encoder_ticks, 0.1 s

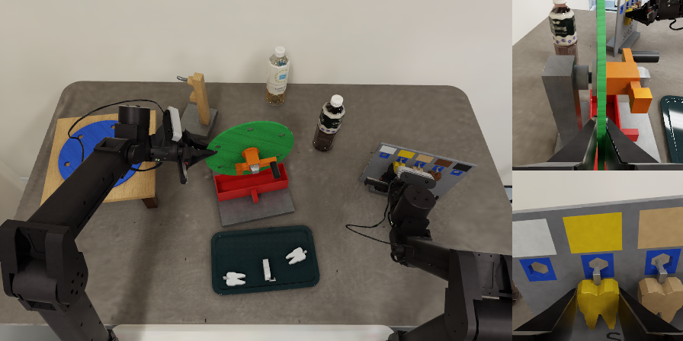R joints -5 94 31 50 6 9, 435 -367 128, 94 -21 -27, -24 -96 -11, 31. L joints -7 107 83 -23 60 45, 431 97 208, 21 -90 -38, -97 -23 1, 5. Camera 1 3 873, 50 -1 -87, 0 -100 1
1986,3119,2401,2619,2119,2148,31,1971,3265,2992,1786,2732,2555,5

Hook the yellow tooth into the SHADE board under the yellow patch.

1983,3120,2397,2621,2116,2148,21,1971,3265,2992,1786,2732,2555,0
